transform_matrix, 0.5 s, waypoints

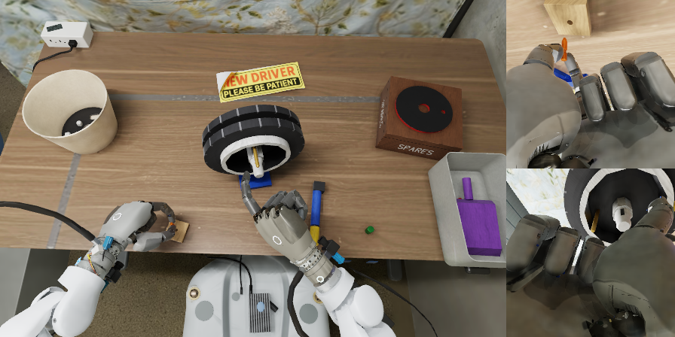R 418 -33 177, 98 -4 -19, -16 -72 -68, 89, tips -51 -124 234, -47 -232 233, -9 -152 134, 12 -153 130, 32 -156 123. L 361 195 61, 11 -46 -88, 97 25 -1, 3, tips -47 161 223, -48 174 224, -23 155 128, -2 156 126, 18 165 120. Camera 163 4 823, 41 0 -91, 0 -100 0
right matrix: 0.106 -0.159 0.982 0.418 -0.697 -0.716 -0.040 -0.033 0.709 -0.680 -0.187 0.177; gripper: 0.089; thumb: -0.051 -0.124 0.234; index: -0.047 -0.232 0.233; middle: -0.009 -0.152 0.134; ring: 0.012 -0.153 0.130; little: 0.032 -0.156 0.123
left matrix: -0.224 0.969 0.108 0.361 0.850 0.248 -0.464 0.195 -0.477 -0.012 -0.879 0.061; gripper: 0.003; thumb: -0.047 0.161 0.223; index: -0.048 0.174 0.224; middle: -0.023 0.155 0.128; ring: -0.002 0.156 0.126; little: 0.018 0.165 0.120

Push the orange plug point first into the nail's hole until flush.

right matrix: 0.102 -0.158 0.982 0.450 -0.698 -0.715 -0.042 -0.041 0.709 -0.681 -0.184 0.183; gripper: 0.092; thumb: -0.051 -0.125 0.234
left matrix: -0.192 0.969 0.156 0.388 0.795 0.246 -0.554 0.179 -0.576 0.018 -0.817 0.125; gripper: 0.000
